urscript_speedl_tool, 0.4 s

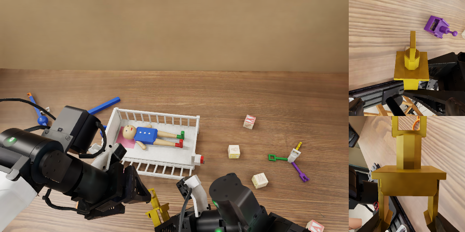R -39 568 136, -87 49 10, 47 74 47, 38. L -101 503 169, 58 82 -3, 81 -57 15, 63. Camera 703, -3 80 61, 100 4 0

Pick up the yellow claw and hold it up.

speedl(in_tool([0.000, 0.000, 0.000, 0.01, 0.02, 0.00]), a=5) # right
rq_move(181) # right
speedl(in_tool([0.001, -0.002, 0.001, -0.01, 0.01, 0.00]), a=5) # left
rq_move(79) # left
